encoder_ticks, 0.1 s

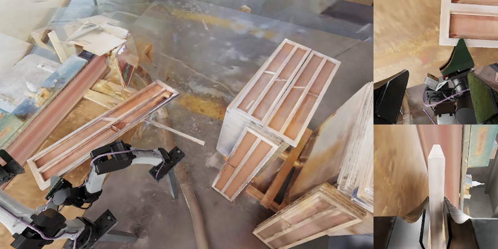R joints 74 125 66 45 49 -72, 287 209 111, 91 39 -15, 19 -7 98, 18. L joints 11 85 110 -86 5 9, 278 272 309, 50 0 -87, 1 -100 0, 87. Camera -335 -32 1060, 35 -36 -86, -72 -69 0
2886,3467,2804,2561,2610,1226,18,2168,3013,3302,1069,2106,2148,87

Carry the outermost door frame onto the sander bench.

2905,3506,2783,2566,2529,1233,0,2168,3013,3302,1069,2106,2148,87
